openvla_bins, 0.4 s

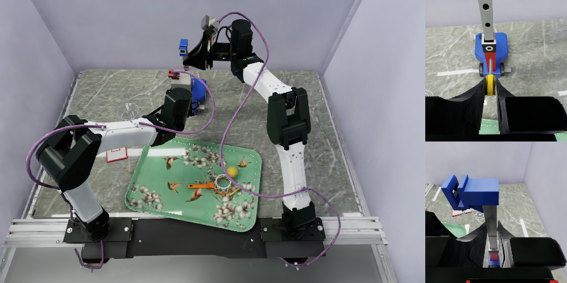R -87 -277 874, -100 -5 2, 5 -85 53, 16. L -96 -149 919, 8 -67 74, 100 7 -4, 15. Camera 878, 1 -53 -85

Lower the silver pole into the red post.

128 130 131 128 128 128 1 128 128 128 128 128 128 0
